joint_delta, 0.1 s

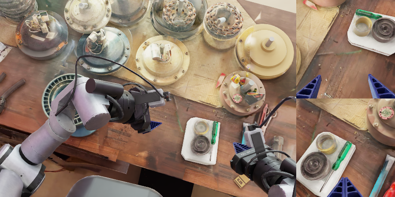R joints 5 -52 -6 -118 -72 60 -109, 369 -275 125, 53 46 -71, 55 -83 -12, 3. L joints -36 20 -22 -105 46 80 115, 411 -31 142, 27 -61 -75, -93 -36 -4, 66. Camera 108 -70 1223, 30 7 -95, 22 -98 0

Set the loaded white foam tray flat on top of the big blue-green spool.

R488500520527482506465501 L472479467557517494550499
